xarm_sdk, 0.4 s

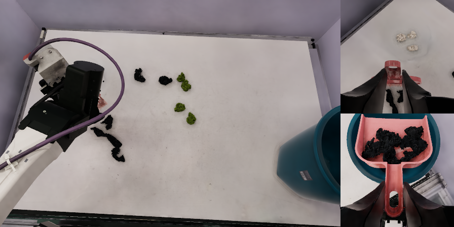R 141 -392 385, 69 -42 -59, -52 -85 0, 25. L 399 289 222, 64 62 -44, 70 -72 0, 21. Camera 147 2 763, 34 1 -94, 4 -100 1
right.set_servo_cartesian([141.3, -391.8, 385.3, 179.6, -53.9, -30.9])
right.set_gripper_position(256)
left.set_servo_cartesian([399.4, 288.7, 221.7, 179.8, -63.7, 44.2])
left.set_gripper_position(213)

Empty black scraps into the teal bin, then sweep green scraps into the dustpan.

right.set_servo_cartesian([155.8, -398.8, 335.3, 180.3, -38.7, -31.4])
right.set_gripper_position(0)
left.set_servo_cartesian([399.5, 288.5, 220.3, 180.2, -63.6, 43.9])
left.set_gripper_position(0)
